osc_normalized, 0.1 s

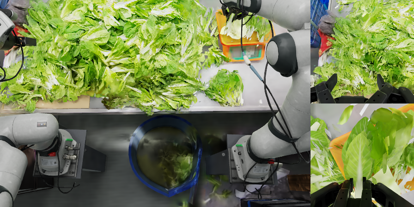R 650 -375 162, -1 1 -100, -32 -95 -1, 22. L 344 527 379, 45 -1 -89, -2 -100 1, 89. Camera -152 -13 1193, 31 1 -95, 3 -100 0

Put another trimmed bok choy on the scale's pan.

[0.000, 0.003, -0.002, 0.001, -0.005, -0.002, 0.52, 0.000, 0.000, 0.000, 0.000, 0.000, 0.000, -1.00]
